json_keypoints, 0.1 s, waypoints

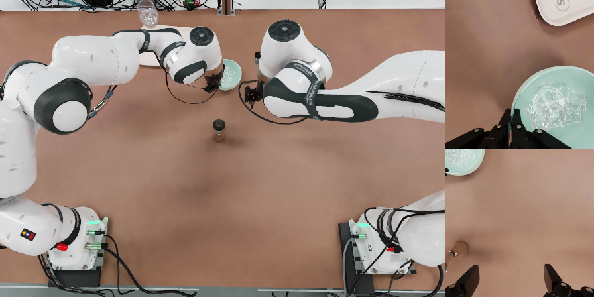R 388 -127 203, 0 -1 -100, 2 -100 1, 82. L 553 42 58, 15 -8 -99, 86 -48 17, 5. Camera -62 -7 1060, 33 2 -95, 1 -100 -2
{"right": {"points": [387.8, -125.8, 322.8, 387.0, -75.3, 202.5, 388.8, -177.7, 203.1]}, "left": {"points": [534.9, 51.9, 176.4, 563.9, 35.8, 60.4, 542.1, 47.9, 56.0]}}

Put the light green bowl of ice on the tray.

{"right": {"points": [388.8, -126.7, 322.5, 387.5, -75.4, 202.6, 388.9, -177.7, 202.4]}, "left": {"points": [544.7, 63.9, 218.2, 571.5, 48.7, 101.8, 554.3, 58.5, 98.3]}}
